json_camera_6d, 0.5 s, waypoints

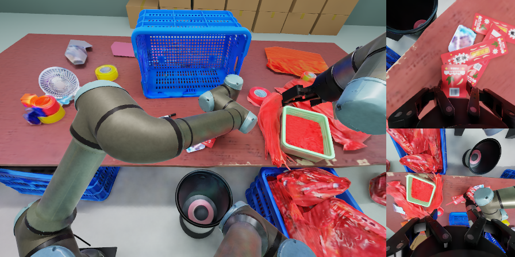R 316 -77 536, -7 19 98, -100 3 -8, 88. L 127 4 939, -12 61 78, -69 -61 38, 65. Camera 769, 4 -65 -76
{"right": {"position": [0.316, -0.077, 0.536], "rotation": [0.040, 0.981, -0.191, -0.997, 0.025, -0.078], "gripper": 0.088}, "left": {"position": [0.127, 0.004, 0.939], "rotation": [-0.712, 0.497, -0.496, -0.693, -0.613, 0.380], "gripper": 0.065}}

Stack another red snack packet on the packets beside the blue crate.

{"right": {"position": [0.316, -0.077, 0.536], "rotation": [0.040, 0.981, -0.191, -0.997, 0.025, -0.078], "gripper": 0.088}, "left": {"position": [0.079, -0.006, 0.919], "rotation": [-0.658, 0.538, -0.526, -0.744, -0.571, 0.347], "gripper": 0.024}}
